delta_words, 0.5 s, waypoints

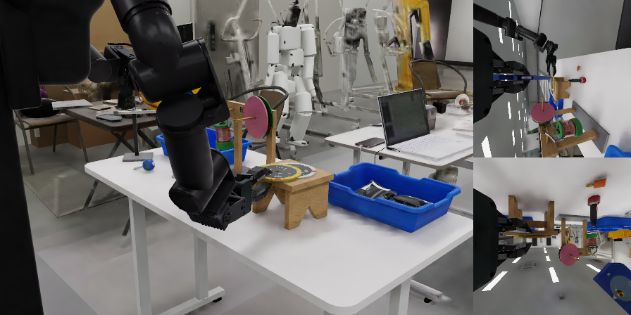R 70 408 1133, 54 0 84, 0 -100 0, 27. L -182 238 1351, 76 35 -56, 60 -4 80, 12. Camera 540, 0 30 96, 100 1 0

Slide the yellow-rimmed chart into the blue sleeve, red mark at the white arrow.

R right 3 up 1 away 2 tipaway 0 close 27 L down 2 away 1 tipaway 0 close 12
